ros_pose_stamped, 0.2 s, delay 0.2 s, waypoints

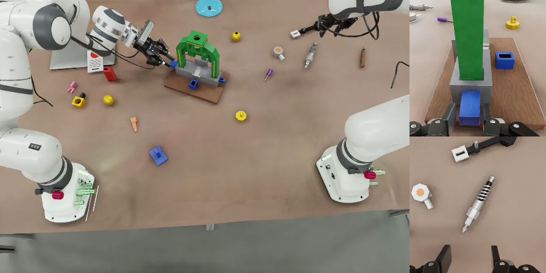R 475 -519 219, 12 -4 -99, 0 -100 4, 51. L 515 130 54, -36 -79 -50, -91 42 0, 35. Camera -315 14 1057, 41 -2 -91, -6 -100 -1
right_pose: {position: {x: 0.4747, y: -0.5187, z: 0.2186}, orientation: {x: 0.998, y: 0.001, z: 0.061, w: 0.018}}
right_gripper: {position: 0.0506}
left_pose: {position: {x: 0.5154, y: 0.1299, z: 0.0543}, orientation: {x: 0.468, y: -0.729, z: 0.271, w: 0.420}}
left_gripper: {position: 0.0345}

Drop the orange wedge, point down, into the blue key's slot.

right_pose: {position: {x: 0.4742, y: -0.5187, z: 0.2178}, orientation: {x: 0.998, y: 0.004, z: 0.062, w: 0.016}}
right_gripper: {position: 0.0497}
left_pose: {position: {x: 0.5080, y: 0.1704, z: 0.0943}, orientation: {x: 0.511, y: -0.720, z: 0.202, w: 0.423}}
left_gripper: {position: 0.0600}
